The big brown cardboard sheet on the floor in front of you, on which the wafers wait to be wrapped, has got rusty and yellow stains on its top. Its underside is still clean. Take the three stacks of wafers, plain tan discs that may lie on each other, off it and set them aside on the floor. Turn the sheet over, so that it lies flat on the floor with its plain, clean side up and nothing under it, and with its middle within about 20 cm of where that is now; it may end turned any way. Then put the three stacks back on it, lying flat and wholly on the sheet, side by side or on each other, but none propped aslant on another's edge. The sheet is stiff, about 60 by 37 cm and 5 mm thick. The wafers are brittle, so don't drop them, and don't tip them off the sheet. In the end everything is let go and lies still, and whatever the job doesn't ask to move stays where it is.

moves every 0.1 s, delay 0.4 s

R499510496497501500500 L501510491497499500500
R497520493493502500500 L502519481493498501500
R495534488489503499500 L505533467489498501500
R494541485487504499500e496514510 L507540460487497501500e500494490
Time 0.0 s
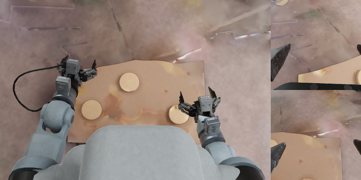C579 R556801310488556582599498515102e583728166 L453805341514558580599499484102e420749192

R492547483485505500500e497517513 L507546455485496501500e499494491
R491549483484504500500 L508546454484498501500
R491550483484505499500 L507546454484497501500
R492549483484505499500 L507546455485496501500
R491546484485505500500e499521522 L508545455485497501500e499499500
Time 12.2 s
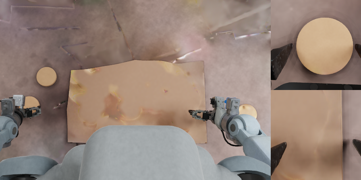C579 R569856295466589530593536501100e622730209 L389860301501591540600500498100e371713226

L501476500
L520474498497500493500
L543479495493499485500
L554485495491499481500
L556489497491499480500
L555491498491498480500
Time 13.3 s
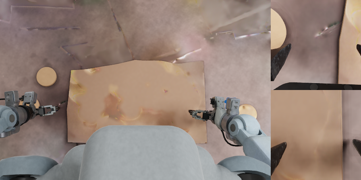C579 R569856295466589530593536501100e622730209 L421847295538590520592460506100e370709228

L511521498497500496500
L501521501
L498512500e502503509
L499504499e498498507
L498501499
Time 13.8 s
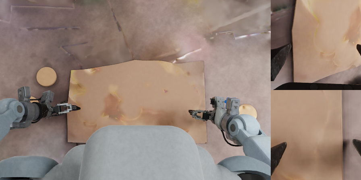C579 R569856295466589530593536501100e622730209 L439850294558581510579441513100e374719230

hold
hold
R500501500 L500501500
R500502500 L500502500
R499503500 L500503500
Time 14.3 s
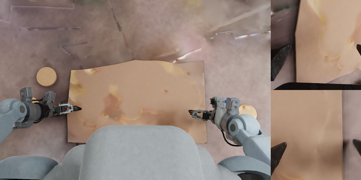C579 R569856295466589530593536501100e622730209 L439853294558581510580441514100e375721233

R499503499e505497508 L501503500
R498503499e506496509 L501503501e498496509
R501503499 L501503501e497495511
R500503500 L498503499
R500503500 L499503499
R499503500 L499502500
R498503499e502499506 L501502500
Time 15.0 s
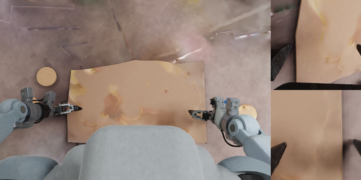C579 R569857295465589530593536501100e624729211 L439854294558581510580441514100e375722234

R500500500 L500500500
R500500500
R498500500
R498500501
hold
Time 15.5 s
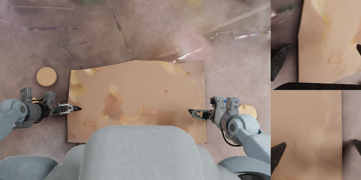C579 R570858296466589530593536501101e624730212 L439855294558581510580441514100e375721235

R498500501 L500501500
L500502500
L500503500
L500500500
hold
L500499500
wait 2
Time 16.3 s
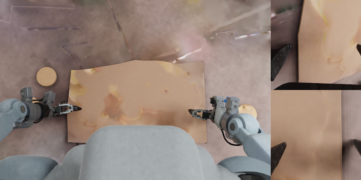C579 R569858296466589530593536501101e623730212 L439855294558581510580441514101e375721236

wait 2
R499499500 L500501500
R498497499 L500502500
R494498499 L500502500
R492499498
R490500498e502499504 Le498497508
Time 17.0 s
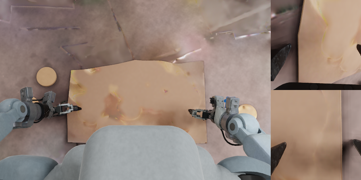C579 R569858296466589530594535501101e623730212 L439855294558581510580441514101e375721236

R489500498e502499505 Le498496509
R491500499 L499502498
R491499500 L499501498
R490499499 L499501499
R488499499 L499501499
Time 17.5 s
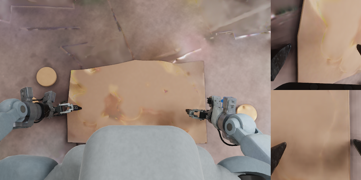C579 R565857296466589530593536501101e623731212 L439855294558581510580441514101e375721237

R491500499 L499501498
R490499498e502499505 L499501498e498495508
R489499498e503498505 L499501499e498495509
R488499497 L499501498
R490498498 L500501498
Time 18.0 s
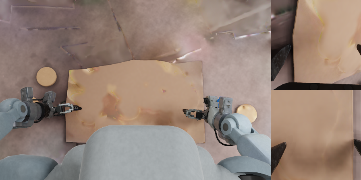C579 R563857296467589530594535501101e623731213 L439855294558581510580441514101e375720238

R490498498
R490498498
R490498498
R490498498
R490498498
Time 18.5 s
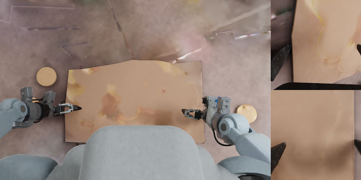C579 R562858296468590530594534501102e623731214 L439855295558581510580441514101e375720240

R490498498
R490498498
R489498498 L499499498501500495500
R487498498 L498498498501500491500
R486498497 L497497499501499488500
R485498497 L498496499502499487500
R484497497 L497497499502499487500
R483497497501500503500 L498497500502500487500
R484498497501500503500 L498498500502500488500
R488499496e502499505 L496498501502499489500
R491499498e503498507 L496499501502499492500
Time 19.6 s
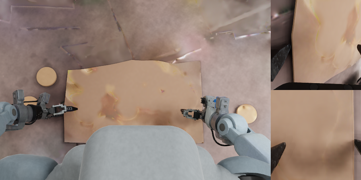C579 R561858296468590530594533501102e623732214 L437852294574567513566425511102e377723241

R493498499 L496500502502500495500
R495498499 L497501502e504504509
R496498499 L498502502
R497499499 L499502501
R497499499 L499502502
